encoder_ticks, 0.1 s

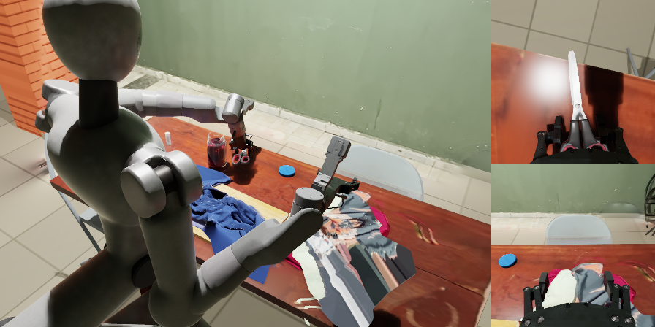R joints -5 9 34 -125 -3 49 52, 461 -325 239, 92 26 -30, 27 -96 -1, 70. L joints -65 19 78 -58 -130 17 71, 594 177 16, 35 18 -92, 49 -87 2, 43. Camera -295 -740 891, 57 57 -59, 71 -70 0
1997,2151,2435,624,2013,2602,2644,70,1307,2260,2933,1387,571,2246,2852,43

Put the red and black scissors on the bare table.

1997,2151,2435,624,2013,2602,2644,70,1307,2259,2933,1388,571,2246,2852,0
